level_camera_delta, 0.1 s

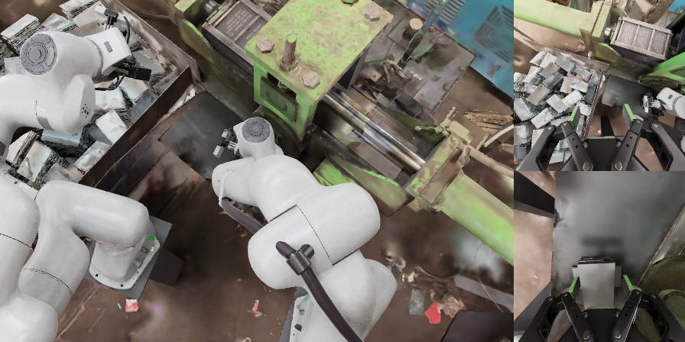R -4 1349 413, -1 100 3, 36 -2 93, 88. L -301 990 558, 19 88 43, 94 -3 -35, 88. Camera 1379, 0 96 29, 100 0 0

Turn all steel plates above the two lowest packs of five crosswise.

R505496491496499498500
